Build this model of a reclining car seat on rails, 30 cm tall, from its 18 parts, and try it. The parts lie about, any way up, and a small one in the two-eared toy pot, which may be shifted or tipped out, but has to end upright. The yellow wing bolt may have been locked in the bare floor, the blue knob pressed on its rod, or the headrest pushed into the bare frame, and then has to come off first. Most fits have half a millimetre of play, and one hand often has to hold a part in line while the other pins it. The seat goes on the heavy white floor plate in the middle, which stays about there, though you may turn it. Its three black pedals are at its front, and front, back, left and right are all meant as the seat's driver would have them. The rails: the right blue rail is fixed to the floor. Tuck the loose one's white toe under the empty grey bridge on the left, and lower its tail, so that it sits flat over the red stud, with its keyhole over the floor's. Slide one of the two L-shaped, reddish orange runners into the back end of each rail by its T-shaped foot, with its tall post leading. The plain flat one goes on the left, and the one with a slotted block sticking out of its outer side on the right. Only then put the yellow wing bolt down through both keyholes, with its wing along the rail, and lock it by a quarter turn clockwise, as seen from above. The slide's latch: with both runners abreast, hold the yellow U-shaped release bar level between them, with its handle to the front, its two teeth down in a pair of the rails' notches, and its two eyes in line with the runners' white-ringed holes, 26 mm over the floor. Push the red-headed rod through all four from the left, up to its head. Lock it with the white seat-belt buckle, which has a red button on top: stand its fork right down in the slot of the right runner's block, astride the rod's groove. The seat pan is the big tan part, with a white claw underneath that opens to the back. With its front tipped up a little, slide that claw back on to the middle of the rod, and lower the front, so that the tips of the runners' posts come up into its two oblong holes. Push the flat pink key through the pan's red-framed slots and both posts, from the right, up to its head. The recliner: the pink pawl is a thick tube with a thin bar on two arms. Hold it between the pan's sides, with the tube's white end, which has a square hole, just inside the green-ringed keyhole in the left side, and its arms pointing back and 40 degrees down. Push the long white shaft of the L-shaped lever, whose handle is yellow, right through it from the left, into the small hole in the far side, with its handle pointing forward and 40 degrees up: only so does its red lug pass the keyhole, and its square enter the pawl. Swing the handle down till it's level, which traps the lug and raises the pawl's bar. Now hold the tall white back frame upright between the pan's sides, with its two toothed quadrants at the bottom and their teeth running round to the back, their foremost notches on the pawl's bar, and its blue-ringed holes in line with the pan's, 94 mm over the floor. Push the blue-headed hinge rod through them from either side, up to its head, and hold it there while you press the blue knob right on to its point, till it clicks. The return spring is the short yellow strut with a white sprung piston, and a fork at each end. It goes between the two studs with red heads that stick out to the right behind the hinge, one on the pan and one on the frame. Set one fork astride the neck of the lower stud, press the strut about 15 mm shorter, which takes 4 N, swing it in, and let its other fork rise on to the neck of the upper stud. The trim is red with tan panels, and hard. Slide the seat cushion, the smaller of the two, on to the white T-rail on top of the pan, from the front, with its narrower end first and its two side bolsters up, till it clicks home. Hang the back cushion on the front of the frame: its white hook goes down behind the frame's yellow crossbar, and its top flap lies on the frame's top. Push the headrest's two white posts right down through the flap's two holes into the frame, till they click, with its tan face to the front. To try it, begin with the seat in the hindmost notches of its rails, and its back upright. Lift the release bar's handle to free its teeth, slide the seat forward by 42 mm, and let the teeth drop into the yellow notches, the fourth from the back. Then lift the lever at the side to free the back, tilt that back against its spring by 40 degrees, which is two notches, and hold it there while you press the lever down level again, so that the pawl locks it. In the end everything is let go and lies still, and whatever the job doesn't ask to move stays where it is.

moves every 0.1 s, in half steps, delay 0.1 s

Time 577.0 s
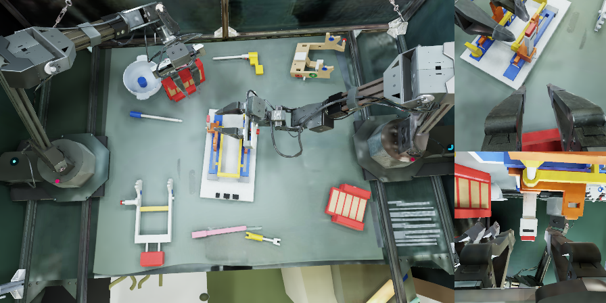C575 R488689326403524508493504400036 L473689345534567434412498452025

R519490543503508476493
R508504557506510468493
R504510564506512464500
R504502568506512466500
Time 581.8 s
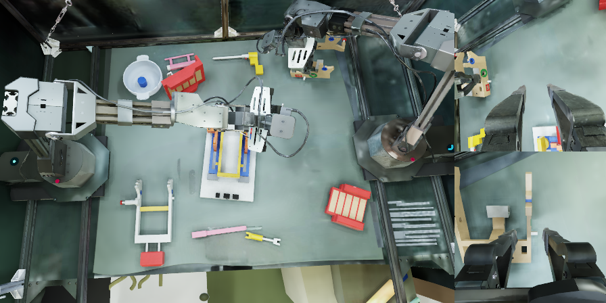C575 R560701371537592488470499404030 L535678321575563519488541409025

R496492504 L511500477498504494500
R496492504 L512502475498506494500
R496492504 L511500477498504494500
R496492504 L510504475498504496500
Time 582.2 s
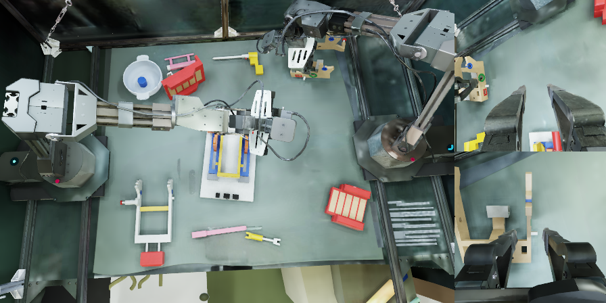C575 R560701371537592488470499404030 L537678319578561517488540409025

R496492504 L507504482
R498492506 L505502488
R496492504 L504502492
R496492504 L504502492
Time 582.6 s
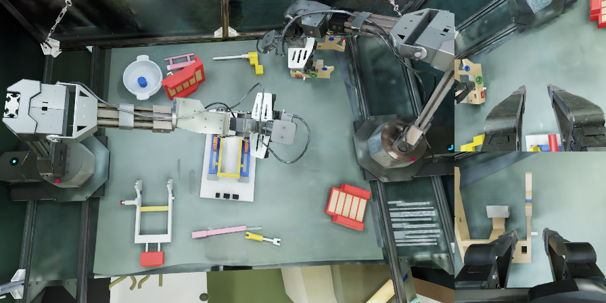C575 R560701371537592488470499404030 L537678317578561516488539409025

R496492504 L504502492
R496492504 L504500492
R496492504 L504500492
R496492504 L504500492
R496492506 L502500492
R498494504 L502500492
R498494504
R498496502
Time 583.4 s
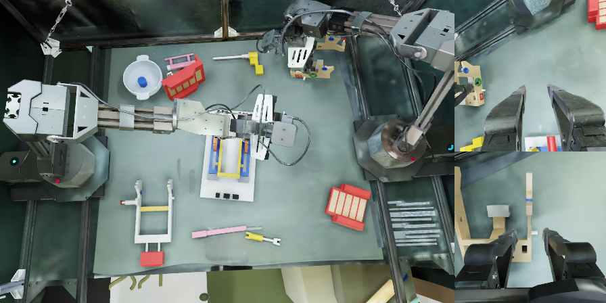C575 R560700371537592488471499404030 L537678316578560515487540409025

R498496502
R498496504
R498496502
R498496502
R498496502
R498496502
R498496502
R498494504
R498494504
R498494502
R498496502
R498494504
R498496504
R504504502
R508516500
R514524497
R518528495500500496500
R518526495
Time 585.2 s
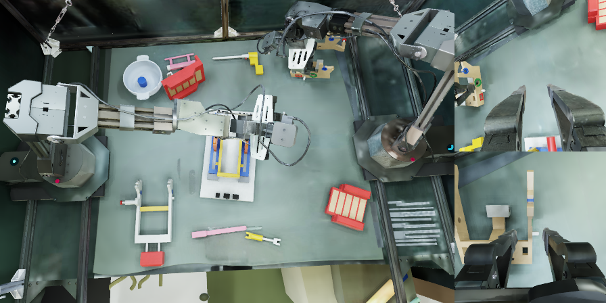C575 R561703372536593488471499404030 L538678316578560515487540409025

R516522497
R514518497
R512516497
R512516495
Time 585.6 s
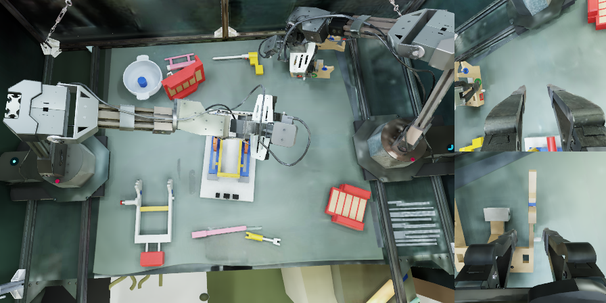C575 R563707371537592489471500404030 L538678316578560515487540409025

R510510495
R508510497
R508510497
R508508497
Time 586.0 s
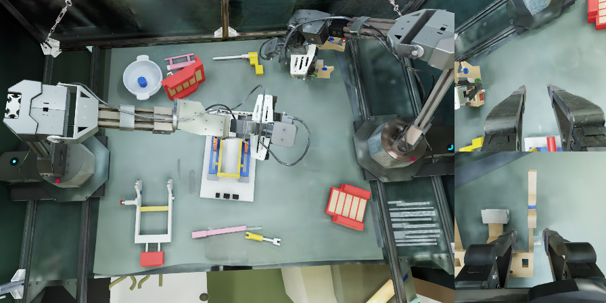C575 R563708371537592489471500404030 L538678316578560515487540409025

R508506497
R506502496
R504502496
R506502496
R506502496
R506500498
R506500496
R506502496
R504500496
R504500496
R506502496
R504500496
R504500496
R504500496
R506502496
R504500496
R504500496
R504500498
R504500498
R504500498
R504500498
R504500498
R504500498
hold
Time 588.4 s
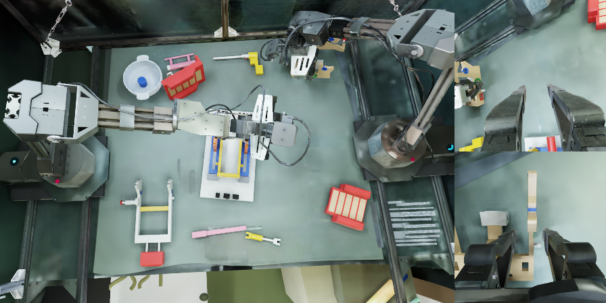C575 R564709371537592488471500404030 L537678316578560515487540409025

hold
hold
hold
R500500500500500500469
R498500500500500500469
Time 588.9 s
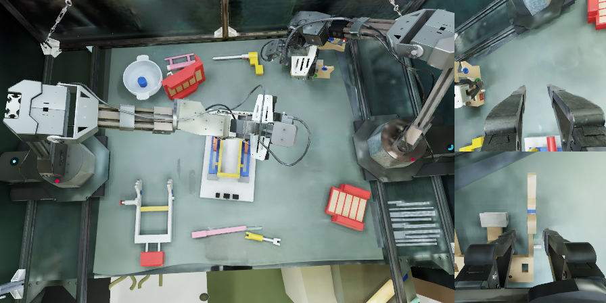C575 R564709371537592488471500404016 L537678316578560515487540409025

R498500500500500500484
R498500500500500500494
R498500500500500500494
R498500500500500500494
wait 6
L491506517500498504500
L484510533500494508500
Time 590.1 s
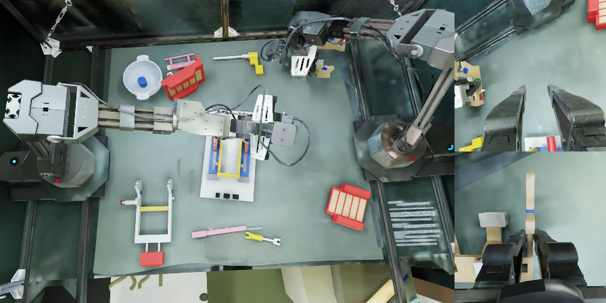C575 R564709371537592488471500404006 L537679316578561515487539409025

L472516556497488514500
L463518576497484518500
L461516578497484518500
L457514573495486518500
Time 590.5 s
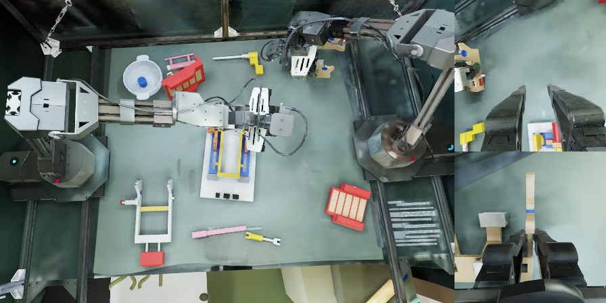C575 R564709371538592488471500404006 L532684326570569519490536407025

L455512571491486517500
L451512571489486517500
L448506567487488517500
L442504562483490519500
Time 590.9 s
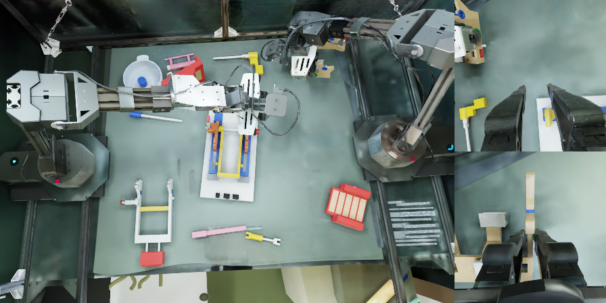C575 R564709371538592488471500404006 L523689337558579519492529405025

L442502559483490517500
L441494552479492515500
L439490548475496514500
L452482537477498511500
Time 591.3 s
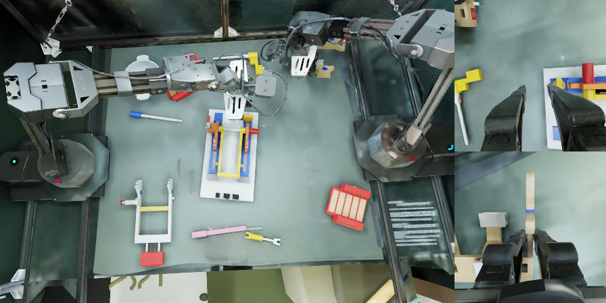C575 R564709371538592488471499404006 L511695345546588510492515401025

L452474531472500506500
L446470527466504504500
L447458521462508498500
L448448523460508492500
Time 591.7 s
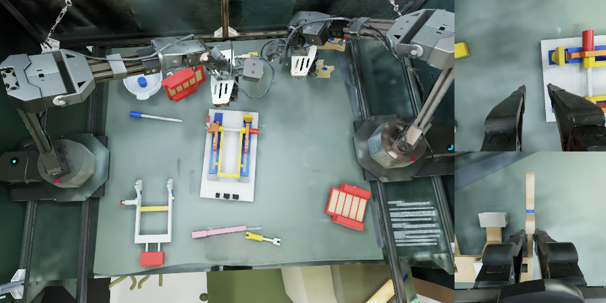C575 R564709371538592488471499404006 L500695349539592490489494401025

L459434513461510484500
L467426510463512478500
L475418508468514472500
L479414509470514468500
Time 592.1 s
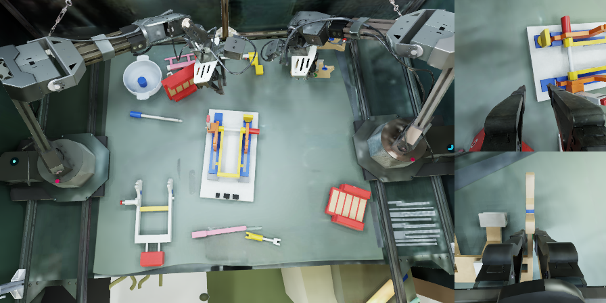C575 R564709371538592488471499404006 L492688350544583466481471406025

L485424509480510471500
L491434509486508475500
R500488500 L500452506495506484500
R500478500 L504464502499504488500
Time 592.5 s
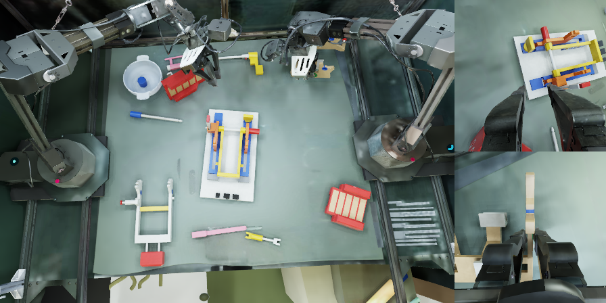C575 R565709370538592488471499404006 L489681352551573454473463411025

R496452500500498502494 L504472504502502492500
R492430501 L504474502502502492500
R474422494497490510494 L504474502502502492500
R457422487495482516494 L504474504504502492500
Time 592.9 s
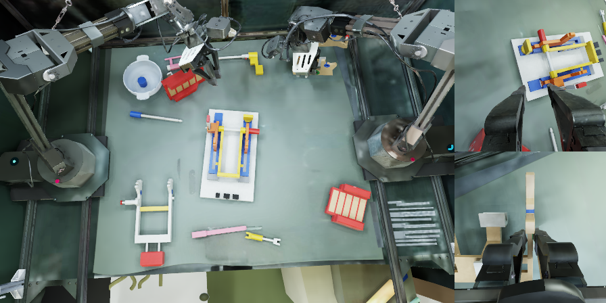C575 R564702370538591486472498404006 L490681351552572454473463411025

R441428476493474522494 L504474504502500494500
R434434468492468526494 L502476504502502494500
R449452475495478520494 L502476502502502494500
R450450473495478520494 L504476504502500494500
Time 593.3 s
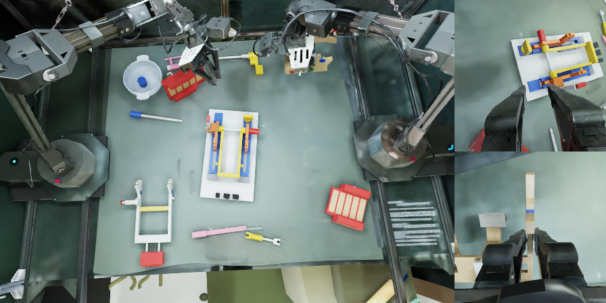C575 R555694366531594486487490401006 L490681351552572454472463411025

R446444469493472522494 L504478504502500494500
R455450475495478520494 L504476504502500494500
R454448469495476520494 L504474504502500494500
R452442467495472524494 L504474504502500494500
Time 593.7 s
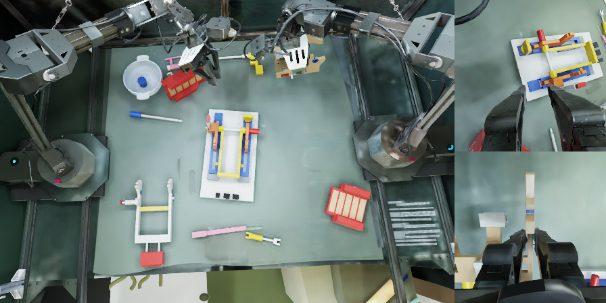C575 R548688361525596484501484401006 L490681351552572454472463411025

R462450472497478520494 L504476504502502494500
R458448465495476520494 L504474504504502492500
R454440461493470524494 L504476504504500494500
R464448468495476520494 L504476504502500494500
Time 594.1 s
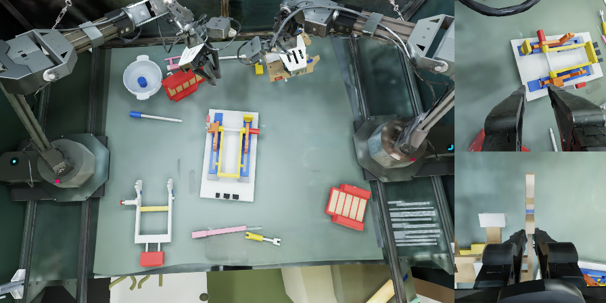C575 R541682356518597483518480404006 L490680351552572454472463411025

R464446462495476520494 L502476504502500494500
R461440455495470522494 L502476504502500494500
R470448466497476520494 L502476504502500494500
R468444460495474522494 L502476502502502494500
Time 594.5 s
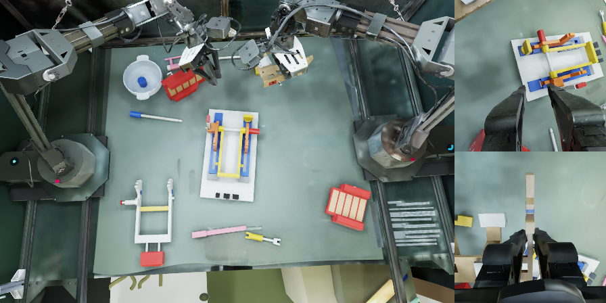C575 R535676350512598481534478409006 L490680351552572454472463411025

R467436456495472524494 L502476502502502494500
R463426444492466528494 L502476504502500494500
R462424435492462528494 L504476504502500494500
R466424436492462528494 L504476504502500494500
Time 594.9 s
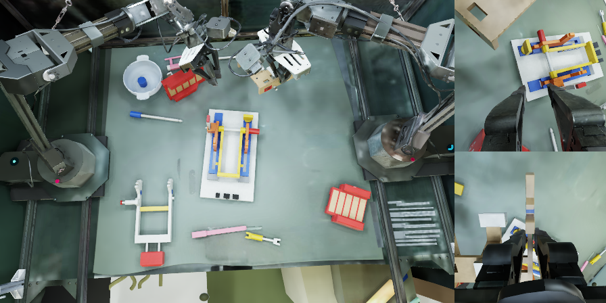C575 R530668342504597478553479418006 L490680351552572454472463411025

R470424436492462528494 L502476504502500494500
R476424436492462528494 L502476504502500494500
R478422436492462528494 L502476504502500494500
R482422435492462528494 L502476502502502494500
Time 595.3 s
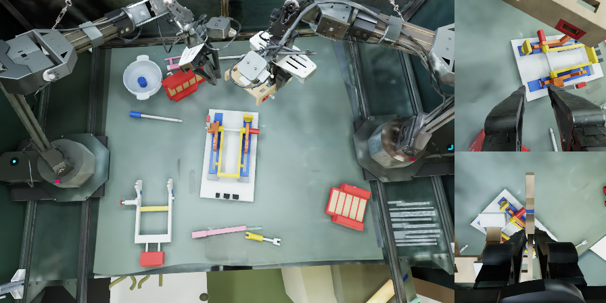C575 R525659332498596473572483433006 L490680351552572454472463411025

R484422433492460528494 L502476502502502494500
R490424433492460530494 L502476504502500494500
R494424432492462530494 L504476504502500494500
R496424434494462528494 L504476502502502494500
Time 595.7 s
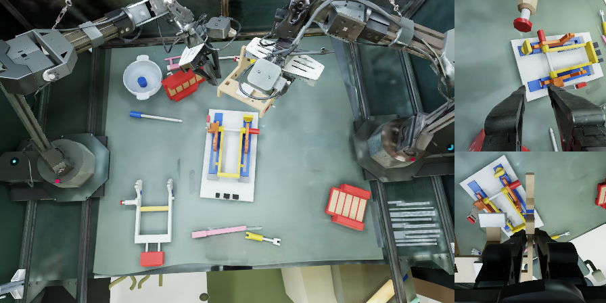C575 R523649322492594467587491452006 L490680351552572454472463411025

R498426432494462528494 L502476504502500494500
R493454445497466522494 L504476504502500494500
R489478459501472518494 L504476504502500494500
R481518481505480510494 L502476502502500494500
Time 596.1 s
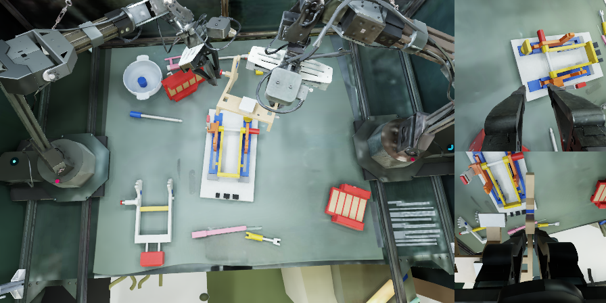C575 R522643314489592464596500471006 L490680351552572454472463411025

R474544496508488504494 L502478502502500494500
R476562504508492499494 L502476504502500494500
R480572507510492495494 L502476504502502494500
R481576509512490495494 L502476502502502494500
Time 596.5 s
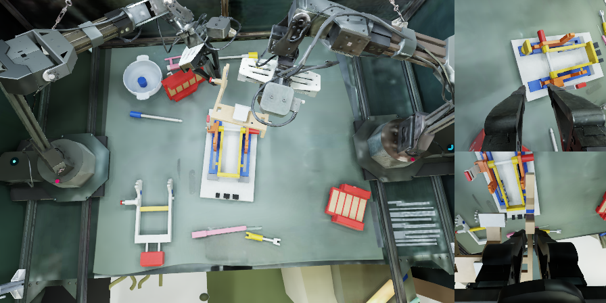C575 R517651315490594469597503476006 L490680351552572454472463411025

R482576507510490495494 L502476504502500494500
R486578507512488495494 L504476504502500494500
R490582507512488495494 L502476504502500494500
R490578507512488495494 L502476504502500494500
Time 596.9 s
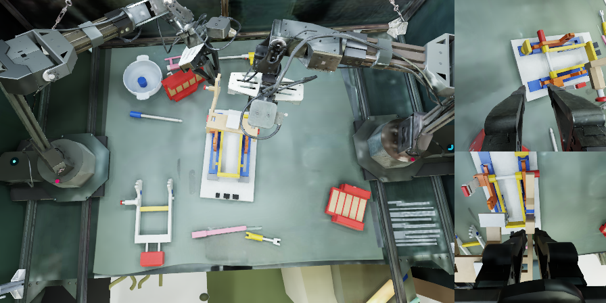C575 R514665318495597476598501482006 L490680351552572454472463411025

R494578506510488495494 L502476502502502494500
R498578504510486495494 L502476502502502494500
R500562502508490497494 L502476504502500494500
R500556498504492498494 L504476504502500494500
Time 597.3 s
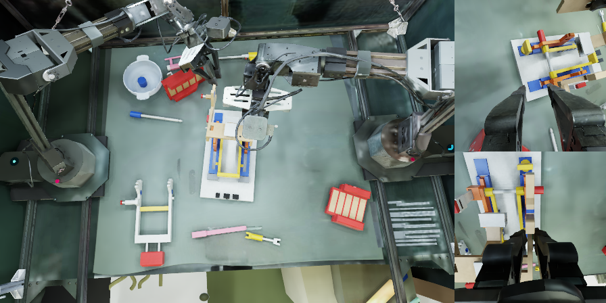C575 R513679320499598483599499488006 L490680351552572454472463411025

R502550496 L504476504502500494500
R502540496 L504476502502502494500
R502532496 L502476504502500494500
R504528494 L502478504502500494500
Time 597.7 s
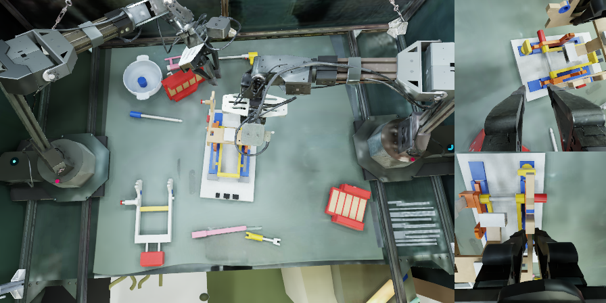C575 R512686320499599484599499490006 L490680351552572454472463411025

R504526494 L504476504502500494500
R502520492 L502476504502500494500
R504518494 L502476504502500494500
R504512494 L502476502502502494500
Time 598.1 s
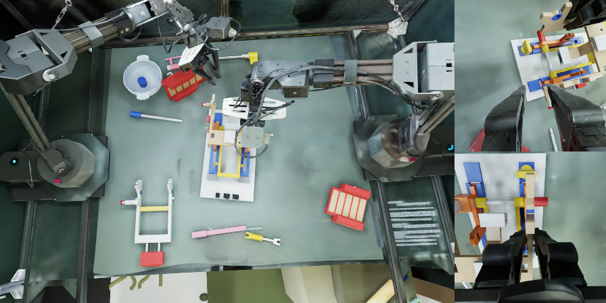C575 R512690320499599484599499490006 L490680351552572454472463411025

R504510494 L502476504502500494500
R502510492 L504476502502502494500
R504514494 L504476504502500494500
R504510492 L504478504502500494500
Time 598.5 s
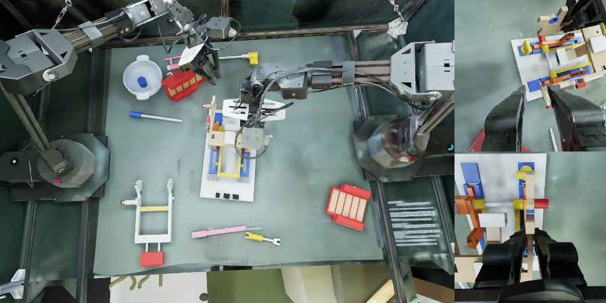C575 R512692320499599484599499490006 L490680351552572454472463411025

R504504494 L504478504502500494500
R504502492 L504476504502500494500
R504500492 L504474504502500494500
R504500492 L502476504502502494500
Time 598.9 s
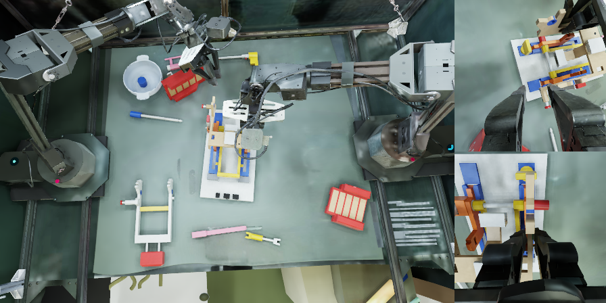C575 R512693320499599484600499490006 L490680351552572454472463411025

R504498494 L504476504502500494500
R502498494 L504478504502500494500
R502500492 L504476504504500494500
R504498494 L502476504502500494500
R502498492 L504476504502500494500
R504498494 L502476502502502494500
R502498494 L502476502502502494500
R502498494 L504476504502500494500
R502498494 L504476504502500494500
R502498492 L504476504502500494500
R502498494 L502476504502500494500
R502498494 L502478502502502494500
R502498496 L504476504502500494500
R502496496 L502476504502500494500
R500496498 L504476504502500494500
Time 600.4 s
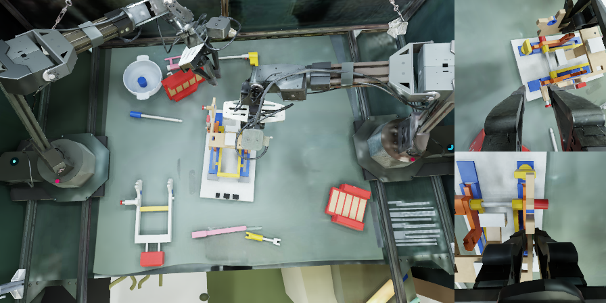C575 R513694319500599483600498491006 L490680351552572454472463411025

R500496498 L502476504502500494500
R500496498 L502476502502502494500
R500494498 L502476502502502494500
R500494498 L504476504502500494500
R498494500 L504476504502500494500
R498496498 L504476504502500494500
R498496498 L504476504502500494500
R498494500 L504476504502500494500
R498494500 L502476504502500494500
R498494500 L502480504502500494500
R498496498 L502482504
R498494500 L504482502502502494500
R498494500 L502482502
R498494500 L502482504
R498496498 L502484504
R498494500 L502484504
R498494500 L502484506
R498496498 L502484504
R500494500 L502484504
R500496498 L502484504
R498494500 L502484504
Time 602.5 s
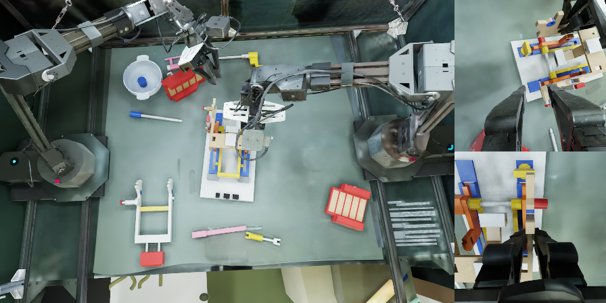C575 R513694319500599483600498491006 L490679351552572454471464411025

R498494500 L502484504
R498494500 L502490502
R500496498 L502494500
R498494500
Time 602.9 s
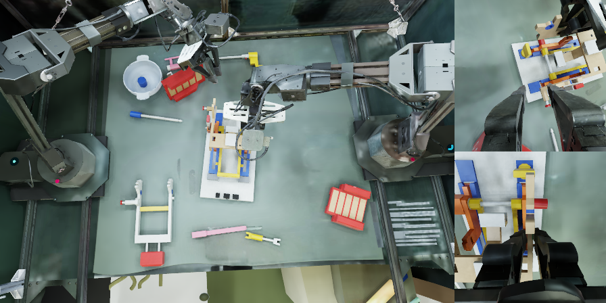C575 R513694319500599483600498491006 L490678352554571454471465411025

R498494500
R498494500
R498494500
R498494500
R498494500
R498496498
R498496500
R498498500
R500504500502502502494
R500508498
R500508498
R502506500
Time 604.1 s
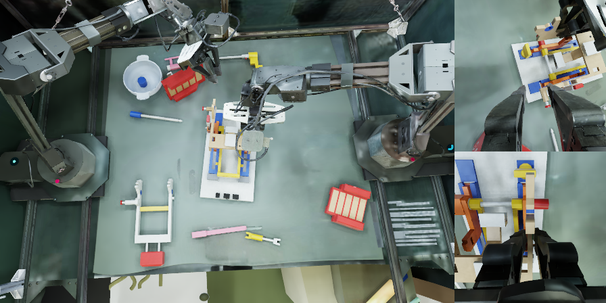C575 R513695319499599483600499491006 L490678352554571454471465411025

R502506502
R502510502
R502510500
R504512500
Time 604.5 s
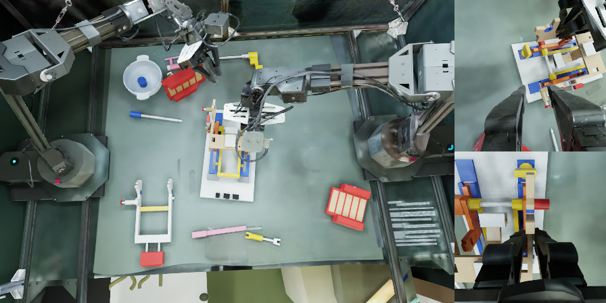C575 R513695319499599483600500490006 L490678352554571454471465411025

R502512500
R502510500
R504510500
R502508500
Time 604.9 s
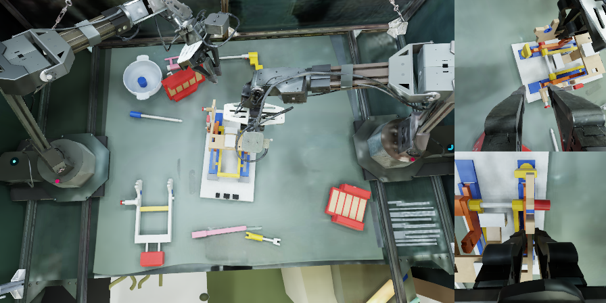C575 R513696319498599484600500490006 L490678352554571454471465411025

R504508500
R504508500
R504508500
R502508500
R502508500
R502508500
R502508500
R504508500
R504508500
R502506500
R504508500
R502510500
R502508500
R502508500
R502508500
R502508500
R502506500
R502504500
R502504502
R502504500
R502504500
R502504502
R502504500
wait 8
R500504502
R500506500
R498508502
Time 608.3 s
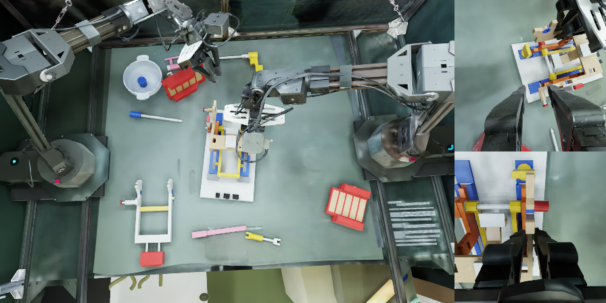C575 R513697319499599484600499490006 L490678352554571454471465411025

R500508502
R500510502
R500510502
R500508502
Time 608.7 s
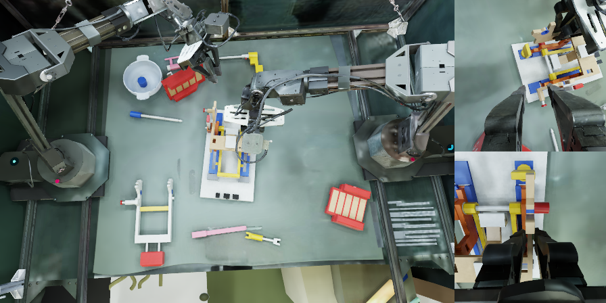C575 R513699319499599484599499490006 L490677352554571454471465411025

hold
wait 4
R500502502
R502504502
R502504504
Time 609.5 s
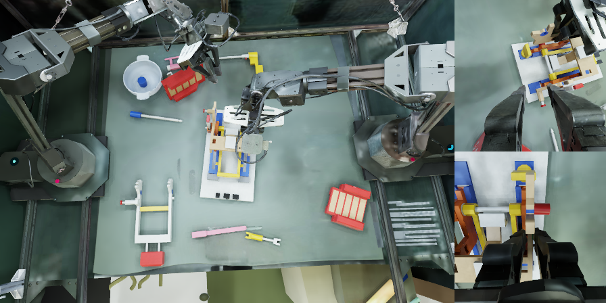C575 R513700319499599484600499490006 L490677352554571454471465411025

R500504506502500500494
R500502508
R501504510
R501502512
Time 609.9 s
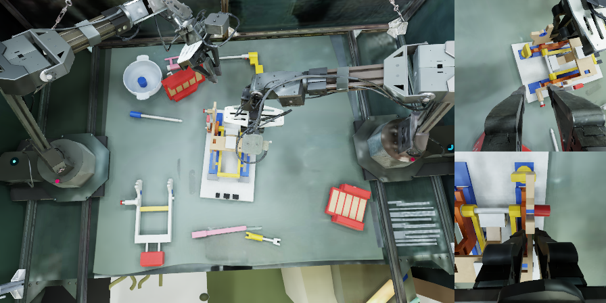C575 R513700319499599484600499491006 L490677352554571454471465411025

R501502514
R501500514
R501502514
R501502514
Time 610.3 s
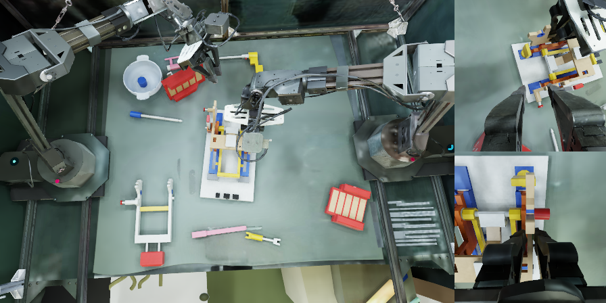C575 R513700321499599484600499491006 L490677352554571454471465411025

R501502516
R501502514
R501502514
R501502514
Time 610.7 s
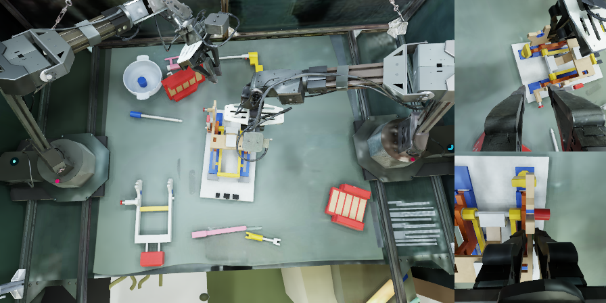C575 R513700321499599484600500491006 L490677352554571454471465411025

R501502514
R501502514
R501502514
R501502514
R501502514
R501502512
R501502510
R501502510
R501502510
R501500510
R501502510
R501502510
R501502510
R501502510
R501502510
R501502508
R501502508
R501502510
R501502508
R501502508
R501502510
R501502512
R501502514
R501502516
R501504516
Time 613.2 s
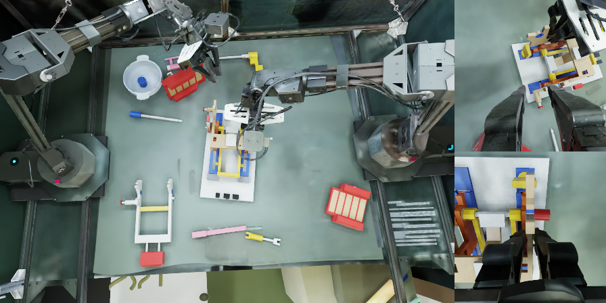C575 R513700321499599484600500492006 L490677352554571454471465411025

R501504520
R501502518
R501504514
R500502506
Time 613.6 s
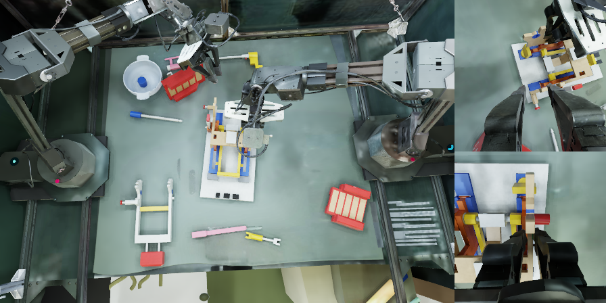C575 R513701323499599484600500491006 L490677352554571454471465411025

R500502504
R500502506
R502502506
R502502506
R502502504
R502502504
R500502506
R502502504
R502502506
R500502506
R502502504
R502502506
R500502504
R500502506
R500502504
R502502506
R500502506
R500502502508500499494
R500502500514500497494
R500500498518500497494
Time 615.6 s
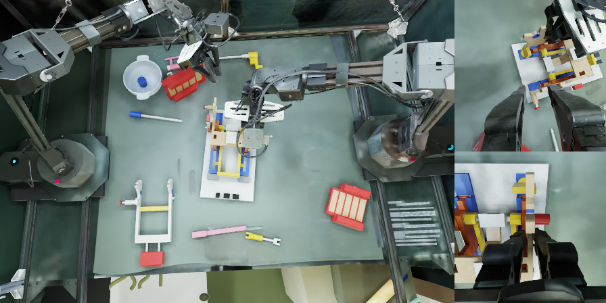C575 R513701323499599487600500491006 L490677352554571454471465411025

R500502500518500497494
R500502500516500499494
R500502500516500499494
R502504498516500499494
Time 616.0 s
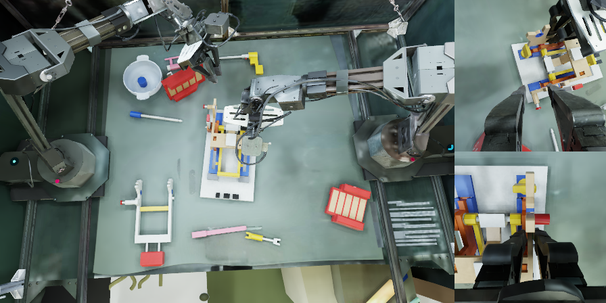C575 R513701323500600496600499491006 L490677352554571454471465411025

R502504498516500497494
R502504498510500499494
hold
R502504498
